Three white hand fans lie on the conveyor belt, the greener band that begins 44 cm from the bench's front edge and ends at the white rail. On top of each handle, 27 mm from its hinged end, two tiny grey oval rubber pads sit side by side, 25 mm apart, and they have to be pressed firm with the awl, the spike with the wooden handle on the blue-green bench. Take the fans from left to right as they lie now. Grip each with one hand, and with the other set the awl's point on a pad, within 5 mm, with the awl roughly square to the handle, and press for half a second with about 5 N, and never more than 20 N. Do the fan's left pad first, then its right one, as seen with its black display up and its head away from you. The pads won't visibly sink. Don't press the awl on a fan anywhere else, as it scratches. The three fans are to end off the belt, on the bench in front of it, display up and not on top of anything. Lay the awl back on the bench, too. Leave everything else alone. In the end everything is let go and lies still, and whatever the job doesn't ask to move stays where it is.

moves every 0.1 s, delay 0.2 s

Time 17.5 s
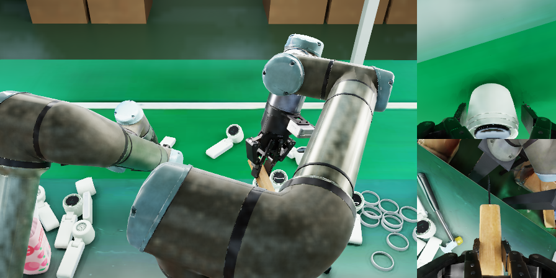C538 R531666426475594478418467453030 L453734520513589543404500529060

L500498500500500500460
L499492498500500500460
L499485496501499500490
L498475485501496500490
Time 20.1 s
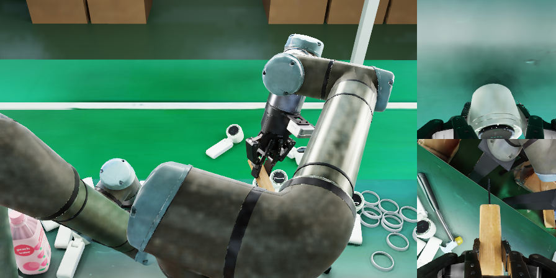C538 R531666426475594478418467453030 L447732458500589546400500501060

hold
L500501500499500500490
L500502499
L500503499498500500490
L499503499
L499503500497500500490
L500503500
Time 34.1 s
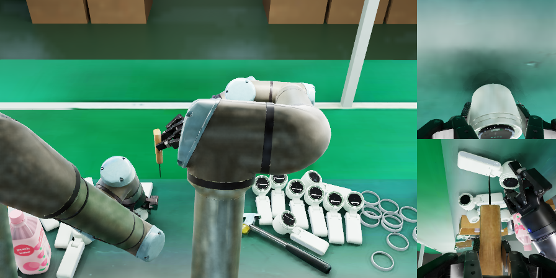C538 R468680477413546480519494402030 L447733458500591543400500501060

R553464514502509499490
R552464513502508499490
R552464513502508500490
R553463513502508499490
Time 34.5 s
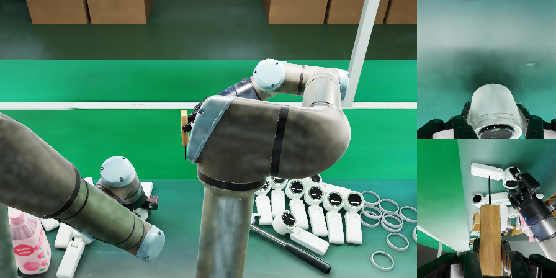C538 R487667483412546491508495400030 L447733458500591543400500501060

R553463513502509499490
R553463513502509499490
R551464512502508500490
R550465512502508500490
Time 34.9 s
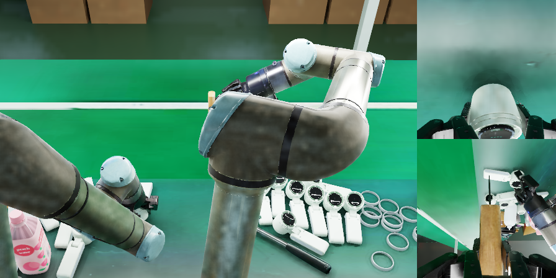C538 R506655488412547501497497400030 L447733458500591543400500501060

R538474509502506500490
R527482507501505499490
R511491503
R505496502
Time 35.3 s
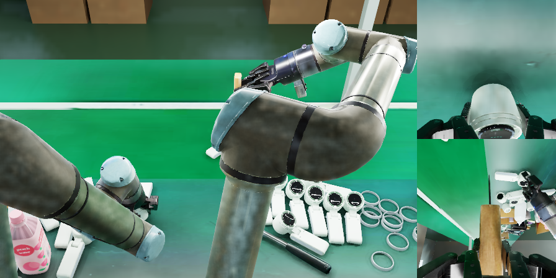C538 R520645492412547509489499401030 L447733458500591543400500501060

hold
hold
L500500500500500500517
L500499500500500500517
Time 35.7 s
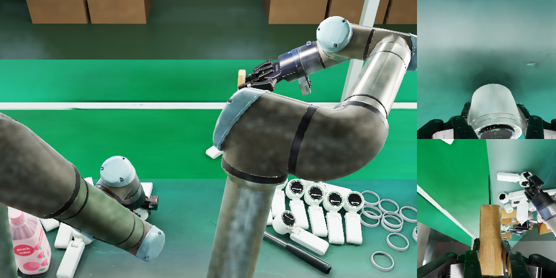C538 R522644493413547510488499401030 L447733458500591543400500501060

L500491500500500500517
L500484500500500500513
L503467504500501500500
L505457507500502500500
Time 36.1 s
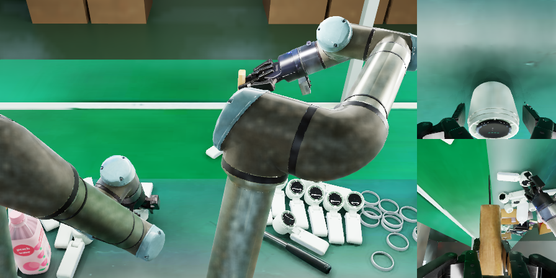C538 R522644493413547510488499401030 L447730458500591542400500501077

L514454517500506500500
L520461525500510499500
L520474525500510500500
L514483518500507500500
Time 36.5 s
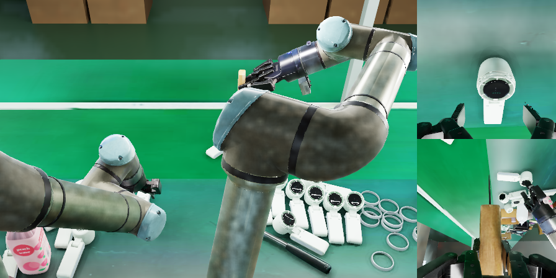C538 R522644493413547510488499401030 L451715463503591542400500508077

L507494508500503500500
L503497503
hold
hold
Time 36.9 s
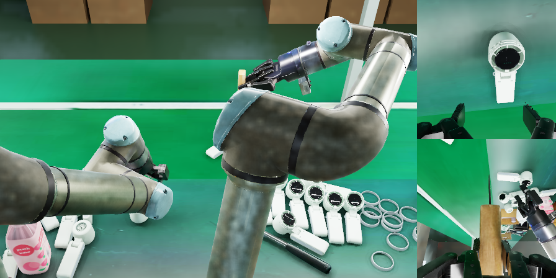C538 R522644493413547510488499401030 L455711468506590542401501514077

hold
L502501503499501500500
L511500513499504500500
L524499528499507500500
L536500542500511501500
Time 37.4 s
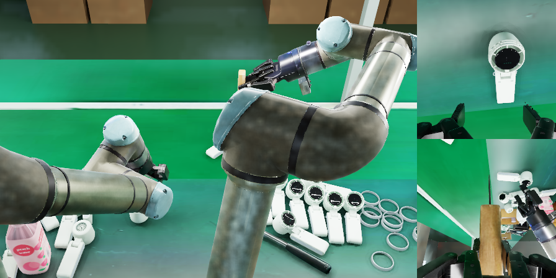C538 R522644493413547510488499401030 L456711469507591541401501515077

L545502553500514501500
L551506562500516500500
L555510567499518500500
L555516569500519500500
